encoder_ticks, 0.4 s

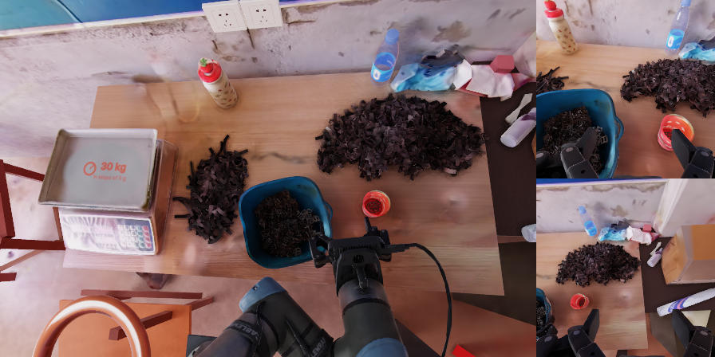R joints -74 -55 -110 -78 83 16, 379 -339 430, 48 -2 -88, -4 -100 0, 87. L joints -132 -93 -137 -7 125 -40, 367 -40 169, 74 11 -67, 14 -99 -1, 88. Camera 293 -4 851, 24 18 -95, 4 -98 -18
1205,1420,794,1158,2989,2232,87,542,984,490,1973,3469,1593,88

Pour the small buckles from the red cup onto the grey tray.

1205,1420,794,1158,2989,2232,87,422,767,595,2026,3572,1456,88
